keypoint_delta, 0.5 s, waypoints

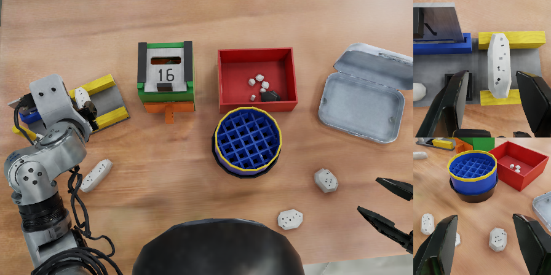R 251 532 45, -72 40 56, 64 9 76, 49. L -241 624 213, -19 76 62, 93 -6 36, 45. Camera 689, 0 97 25, 100 0 0

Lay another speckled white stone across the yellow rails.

R500500500497500497503500504 L463512437591478489585483555
